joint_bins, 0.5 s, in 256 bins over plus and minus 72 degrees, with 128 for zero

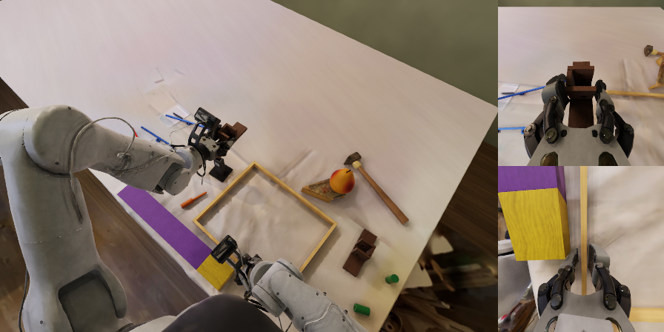R joints -6 -74 -7 -106 -16 4 57, 274 136 17, 0 51 -86, 100 0 0, 18. L joints -62 -54 103 -117 -56 6 47, 520 418 166, 94 8 -33, 8 -100 0, 48. Camera 177 17 868, 38 33 -86, 66 -75 0

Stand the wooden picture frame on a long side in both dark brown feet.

128 128 128 128 128 128 128 0 128 128 128 128 128 128 128 9
